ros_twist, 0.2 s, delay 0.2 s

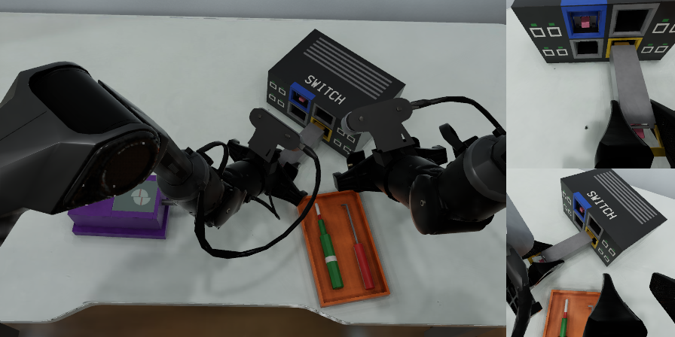R 340 -175 128, 69 9 -71, 24 -97 11, 47. L 378 -61 36, 58 -50 -65, -66 -75 -1, 30. Camera 1 0 707, 48 -1 -88, 0 -100 1

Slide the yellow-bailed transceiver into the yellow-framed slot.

right_twist: {linear: {x: 0.000, y: 0.000, z: 0.000}, angular: {x: 0.00, y: 0.00, z: 0.00}}
right_gripper: {position: 0.048}
left_twist: {linear: {x: -0.003, y: 0.000, z: 0.000}, angular: {x: -0.01, y: 0.01, z: 0.00}}
left_gripper: {position: 0.000}
